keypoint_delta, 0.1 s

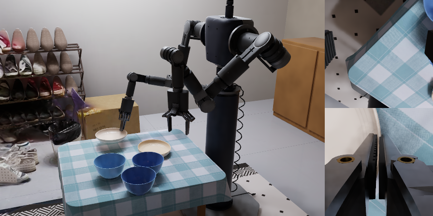R -255 870 2006, -22 93 -30, 56 37 74, 2. L 70 613 1368, 3 100 2, -88 2 47, 74. Camera 944, 0 34 94, 100 0 0

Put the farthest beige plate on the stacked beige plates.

R533482483526501489513498487 L500500500
